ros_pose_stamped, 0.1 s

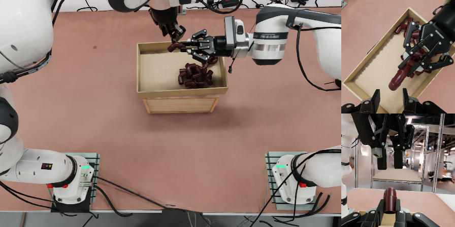R 424 -3 401, 1 100 0, 100 -1 5, 23. L 418 47 468, 10 -9 -99, -72 -70 -1, 41. Camera -55 34 1047, 32 2 -95, -1 -100 -2
right_pose: {position: {x: 0.4240, y: -0.0035, z: 0.4007}, orientation: {x: -0.490, y: -0.512, z: -0.514, w: 0.483}}
right_gripper: {position: 0.0226}
left_pose: {position: {x: 0.4180, y: 0.0472, z: 0.4676}, orientation: {x: 0.919, y: -0.388, z: 0.063, w: 0.022}}
left_gripper: {position: 0.0410}

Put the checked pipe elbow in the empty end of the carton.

right_pose: {position: {x: 0.4242, y: -0.0035, z: 0.4025}, orientation: {x: -0.596, y: -0.378, z: -0.385, w: 0.594}}
right_gripper: {position: 0.0000}
left_pose: {position: {x: 0.4188, y: 0.0471, z: 0.4641}, orientation: {x: 0.919, y: -0.388, z: 0.063, w: 0.022}}
left_gripper: {position: 0.0409}
